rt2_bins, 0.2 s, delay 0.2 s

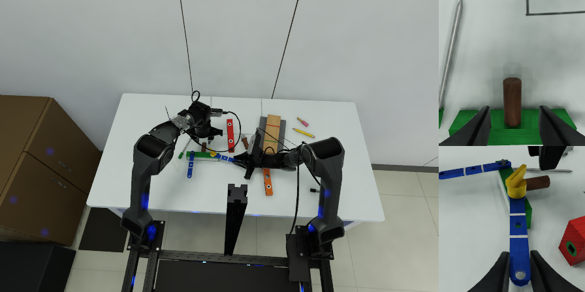R 304 -22 48, 22 86 -46, 97 -25 -1, 18. L 381 119 74, 0 0 -100, -4 -100 0, 42. Camera -179 21 1016, 49 3 -87, 4 -100 -1

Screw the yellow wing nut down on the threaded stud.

0 128 128 128 128 128 128 255 128 128 128 128 128 128 147
